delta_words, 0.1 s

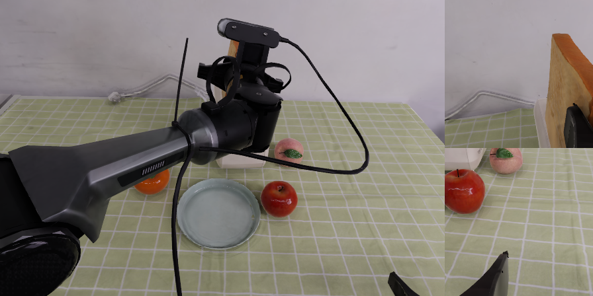R 309 401 165, -12 37 92, 99 0 13, 100. L 32 236 489, -5 18 98, 98 20 1, 13. Camera 532, 1 68 74, 100 -2 0

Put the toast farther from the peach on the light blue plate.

L left 8 near 65 tipaway 6 cw 14 tipleft 18 close 5
